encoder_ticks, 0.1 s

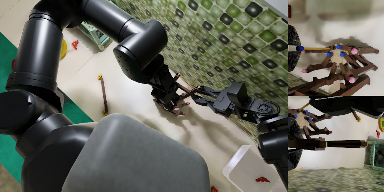R joints 96 -121 -88 -116 -50 25 45, 384 -41 220, -9 70 -71, 99 13 0, 16. L joints 97 136 101 -132 -82 -67 -13, 287 -18 220, 4 -50 -87, 99 11 -2, 9. Camera 160 37 851, 11 10 -99, 67 -74 0
3145,669,1048,729,1479,2338,2559,16,3154,3596,3199,549,1111,1288,1902,9

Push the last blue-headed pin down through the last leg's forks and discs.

3145,669,1047,729,1479,2338,2559,0,3168,3579,3196,527,1105,1301,1885,0
